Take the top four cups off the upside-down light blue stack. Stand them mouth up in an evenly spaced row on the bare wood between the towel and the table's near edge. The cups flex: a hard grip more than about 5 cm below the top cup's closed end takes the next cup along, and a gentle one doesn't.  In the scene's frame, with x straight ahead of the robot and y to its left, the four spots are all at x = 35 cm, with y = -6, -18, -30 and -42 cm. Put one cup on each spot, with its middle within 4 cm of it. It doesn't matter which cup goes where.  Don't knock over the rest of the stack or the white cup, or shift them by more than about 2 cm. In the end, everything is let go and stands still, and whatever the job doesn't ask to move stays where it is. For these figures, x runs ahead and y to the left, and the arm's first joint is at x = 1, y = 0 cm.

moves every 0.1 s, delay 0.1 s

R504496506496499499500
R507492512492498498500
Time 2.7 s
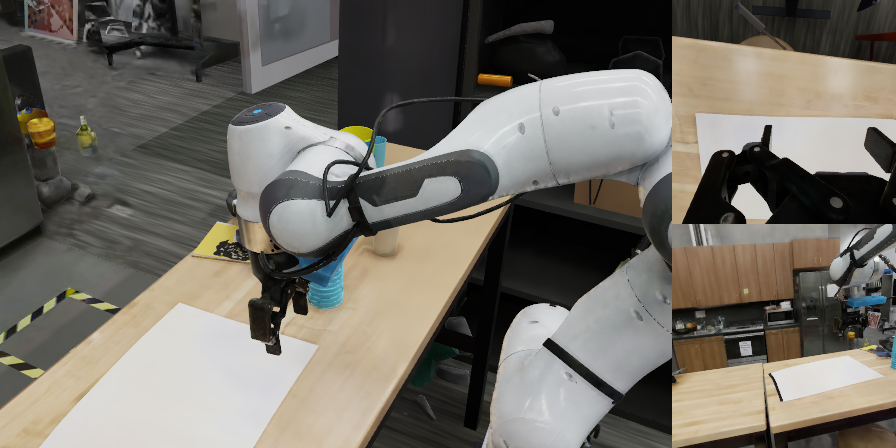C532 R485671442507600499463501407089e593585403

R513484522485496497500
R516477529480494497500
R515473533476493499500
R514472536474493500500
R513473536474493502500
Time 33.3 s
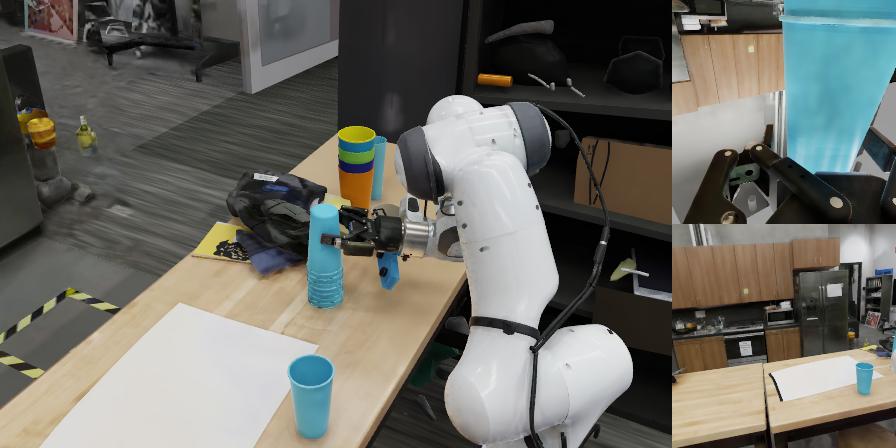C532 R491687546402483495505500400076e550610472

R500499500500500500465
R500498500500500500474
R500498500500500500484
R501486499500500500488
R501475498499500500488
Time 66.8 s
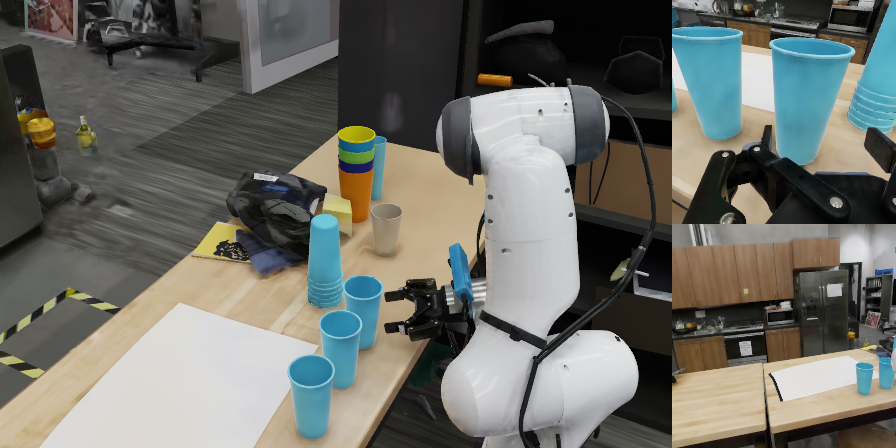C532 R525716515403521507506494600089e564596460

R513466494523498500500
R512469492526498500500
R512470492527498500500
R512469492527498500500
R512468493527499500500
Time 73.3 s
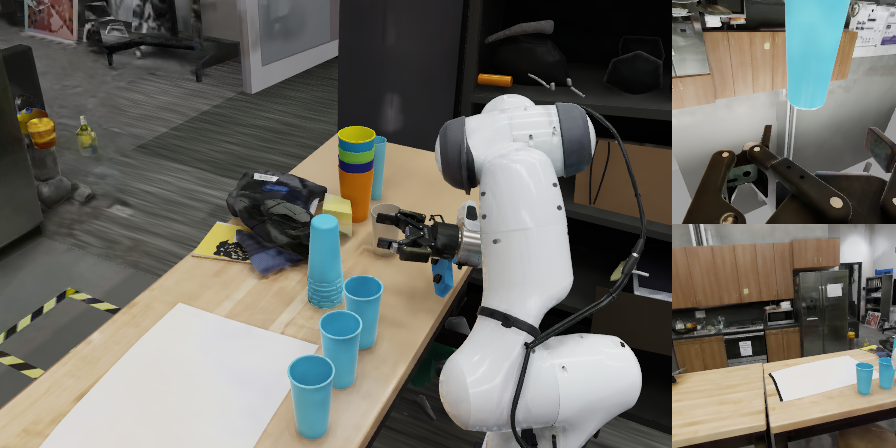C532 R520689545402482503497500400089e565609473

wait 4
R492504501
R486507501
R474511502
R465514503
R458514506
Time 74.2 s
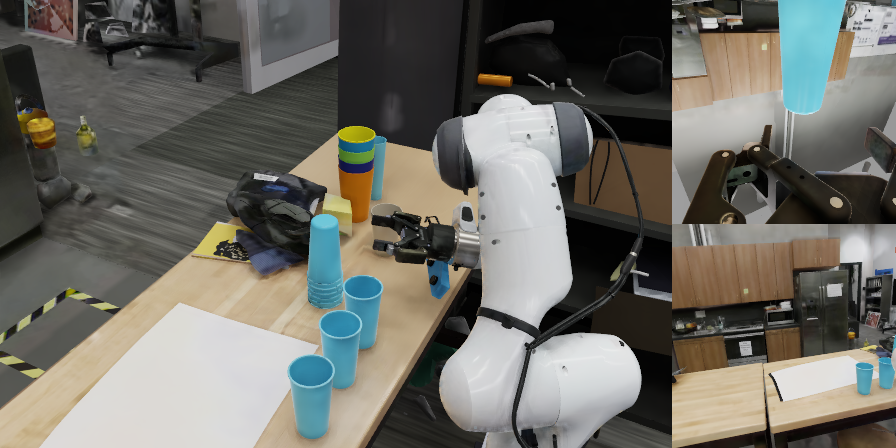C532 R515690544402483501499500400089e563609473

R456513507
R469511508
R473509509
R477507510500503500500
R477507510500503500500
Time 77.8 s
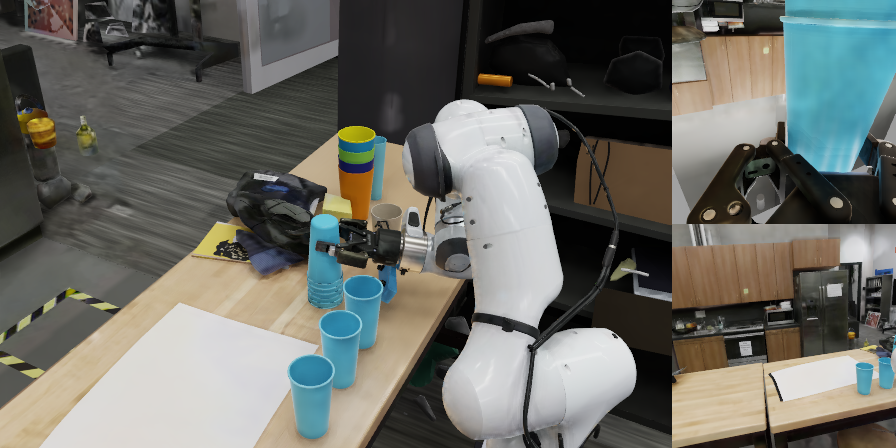C532 R491694546402483503497500400057e553610473

R500498499500500500484
R501486498500500500488
R501474497500500500488
R501459497499500500488
R501448496
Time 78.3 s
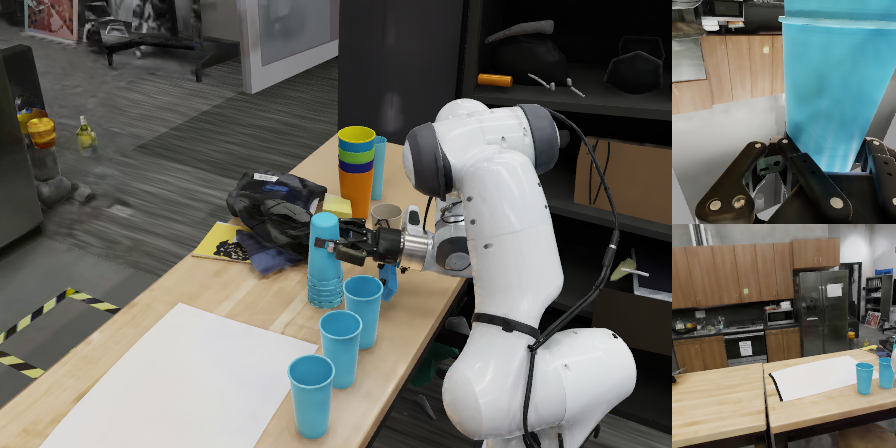C532 R491691547402482503497502400052e554608471

R501442494
R501442492
R500444490
R500446489497500498490
R500448488497500498490
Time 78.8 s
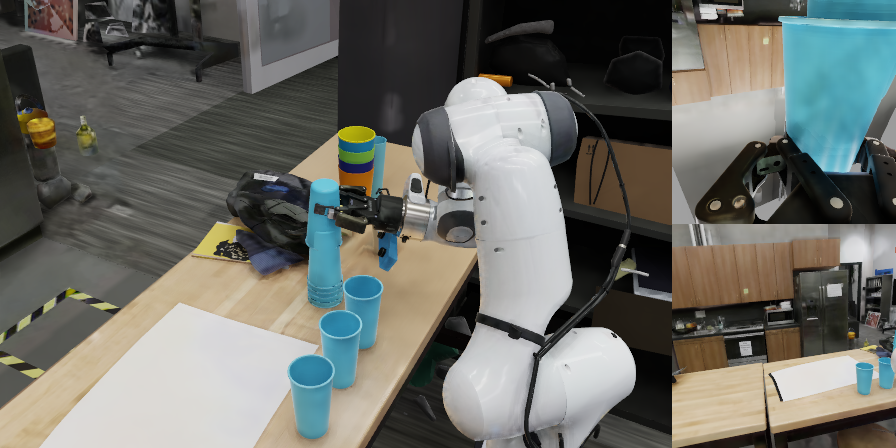C532 R491670549402481503497502400052e556600463

R501449488497500498490
R501465488497500498490
R501480488497500497490
R500493489497500497490
R500499490497500498490
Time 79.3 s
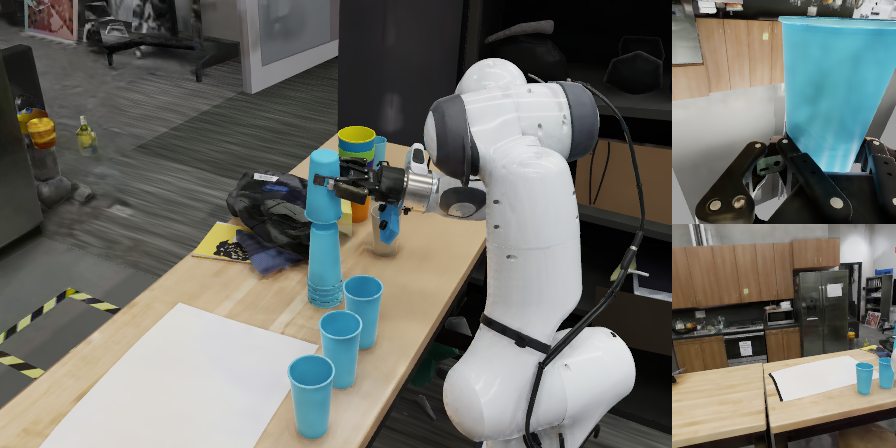C532 R492658548402481503497503400052e558594455

R500501490497500498490
R500500491497500498490
R500498492
R500496495
R500496497
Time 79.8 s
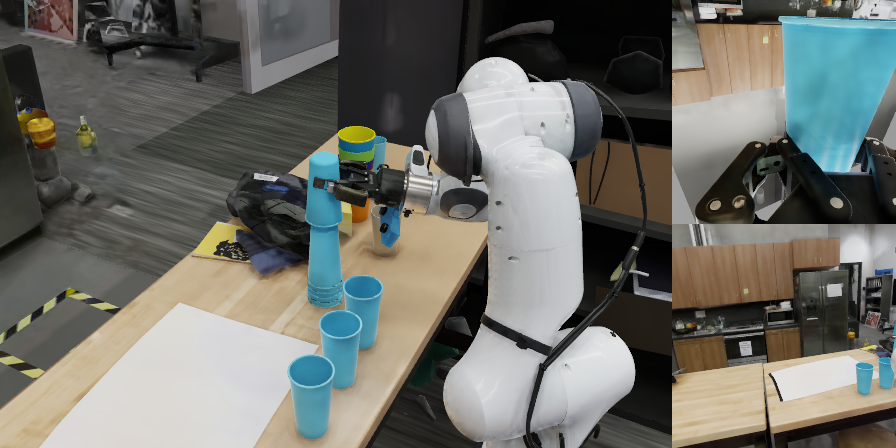C532 R491658546402482503497500400052e559593454

R501498499
hold
R500502501
R499502501
R499502501
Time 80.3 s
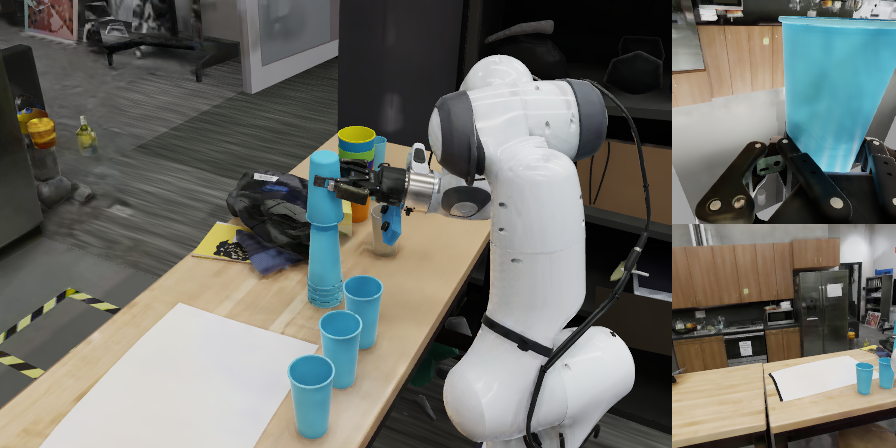C532 R492658545402483503497499400052e559592452

R499502502
R499502502
R500502502
R500501502
R500502502
R500501502
R500501502
R500501502
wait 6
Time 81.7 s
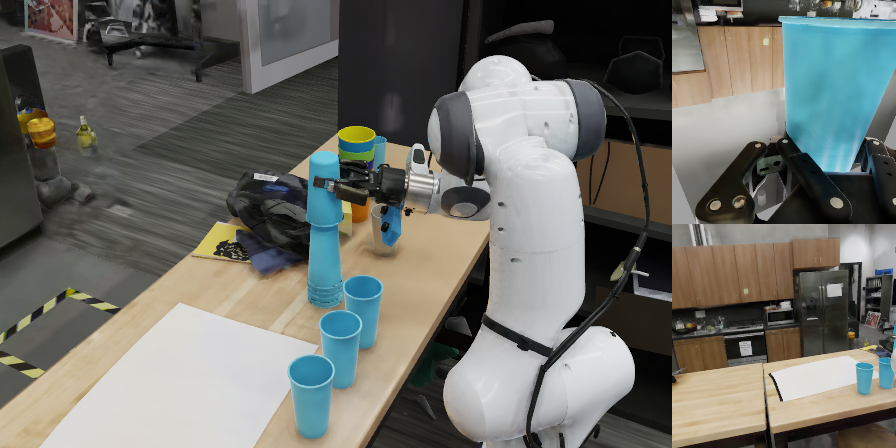C532 R492658546401483503497500400052e559592452

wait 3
R501496499495500501490
R501493499490500501490
R505490499482500502490
R509488498477501502490
R514488497473502502490
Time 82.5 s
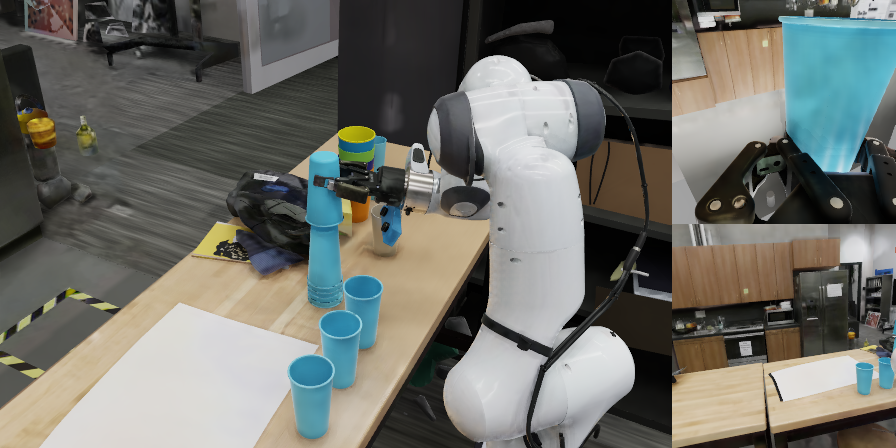C532 R492658546401483503499487401052e559592452

R518488496471503503490
R521491494470504503490
R521494493469504503490
R520497492469504502490
R519498491469504502490
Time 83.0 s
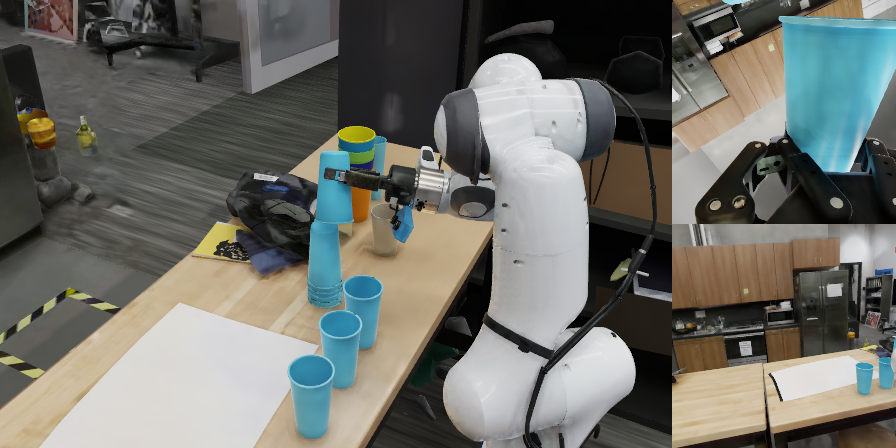C532 R498657547402484509499454411052e561590450

R518499491469504503490
R518500490469504503490
R518502490469504503490
R517503491469504502490
R516504491470503502490
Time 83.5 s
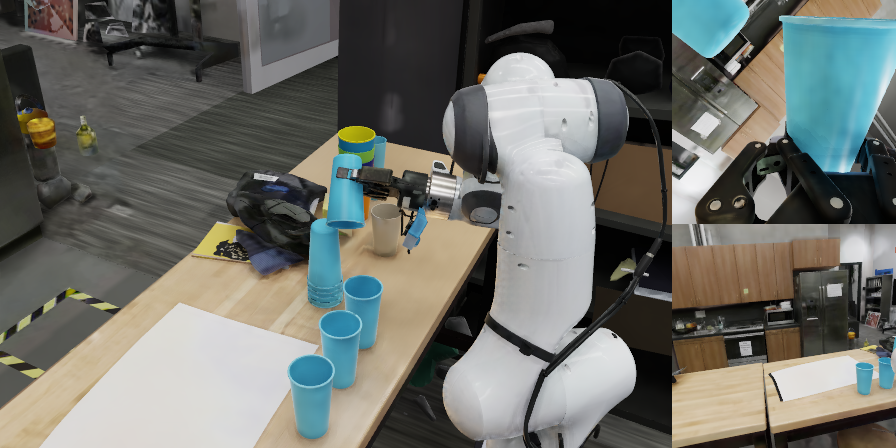C532 R504660546402487517499425434052e563589446

R516505490470503502490
R515506489469502502490
R515508488469502502490
R514509488469502502490
R513509488469502502490
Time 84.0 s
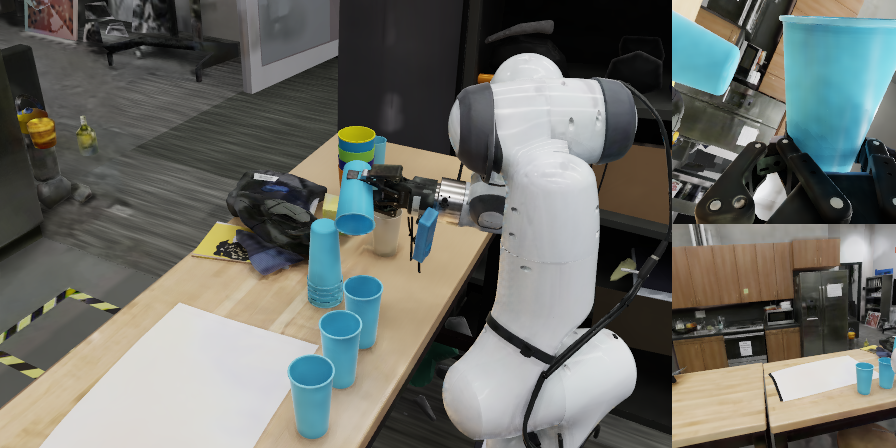C532 R508664546403492522500407464052e565588445

R513510488469502502490
R512510488469501501490
R512511488469501501490
R511511488469501502490
R510511488469502502490
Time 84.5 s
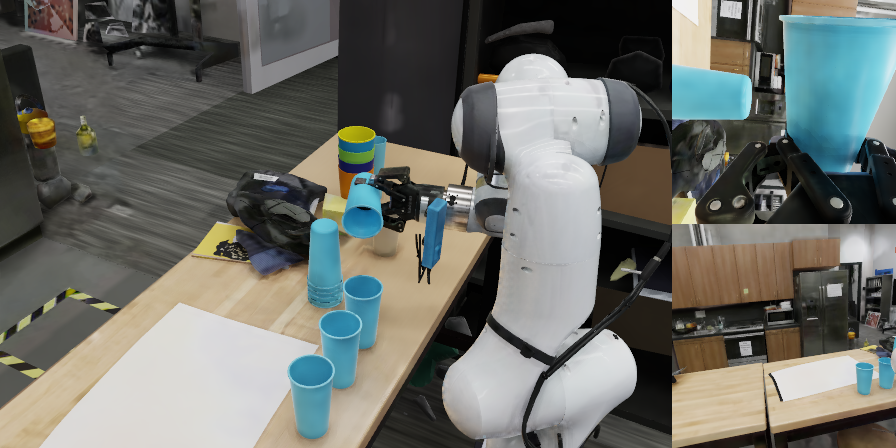C532 R512669546403499524502400500052e565587444

R510512488469502502490
R509513488469502501490
R509513489469501501490
R509513489469501502490
R509514490469502502490
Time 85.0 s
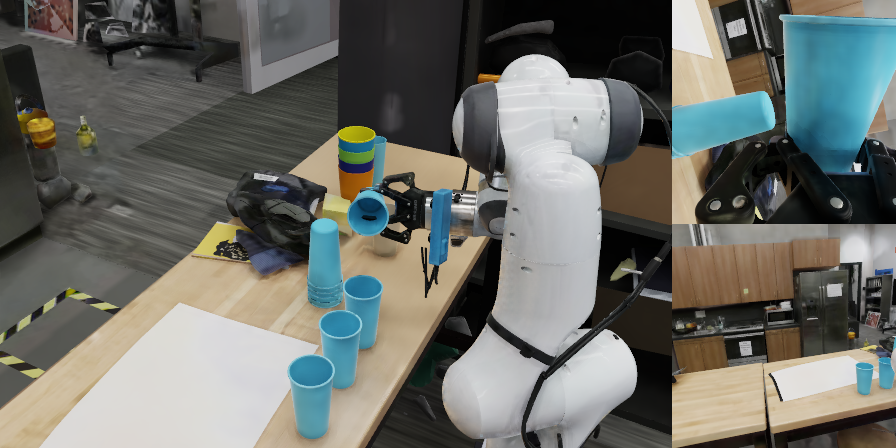C532 R514675545403505524504407536052e565587444

R509515491469502502490
R508517491469502501490
R507519492468501501490
R507520493468501501490
R506520494468501502490
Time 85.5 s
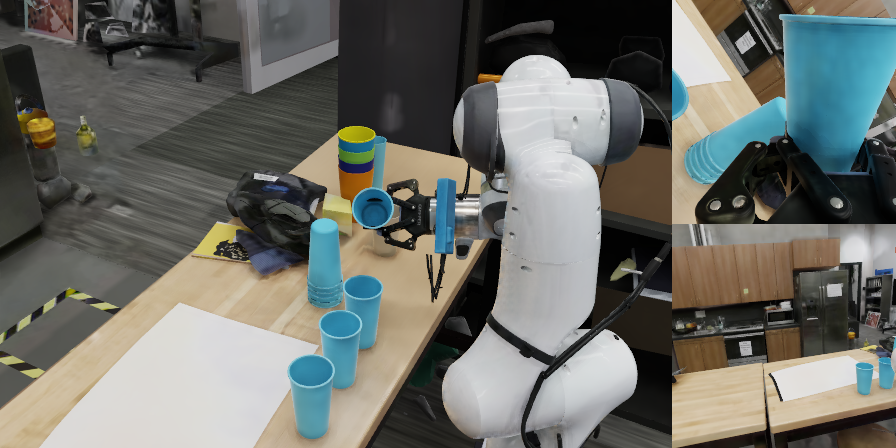C532 R516680543403512522506425566052e566588445

R506520496469501501490
R506520498469501501490
R506520499469501501490
R506520499468501501490
R506520499468501501490
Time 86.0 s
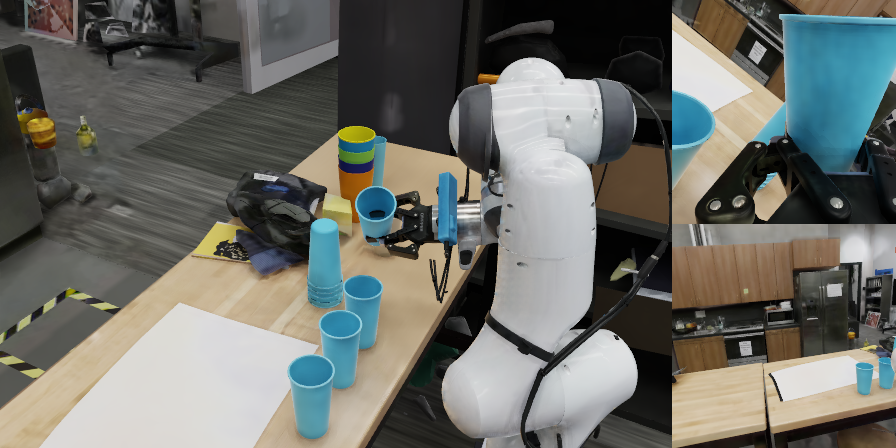C532 R518687542403517518508454588052e565589448

R505520499468500502490
R505519499468500502490
R505520498470500503490
R504520497471500503490
R505528496479499503490
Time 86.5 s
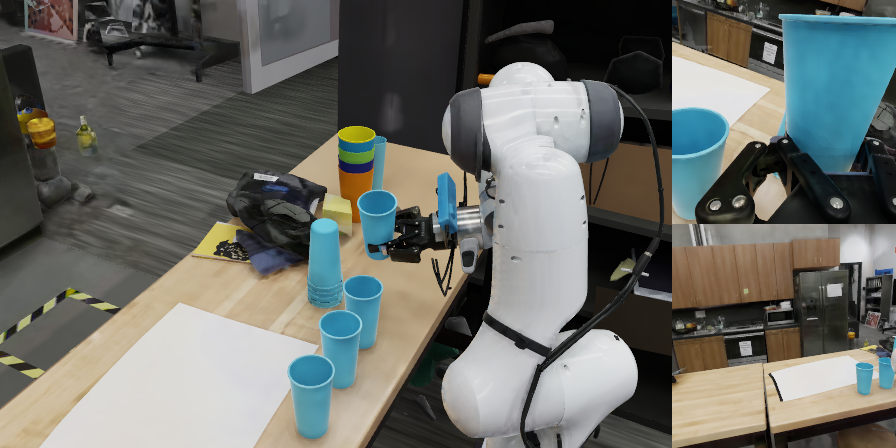C532 R519695542403522513510487599052e563593454

R506536496486499503490
R505542496491499502490
R505546497494499502490
R503543499497499503490
R501537501498500504490
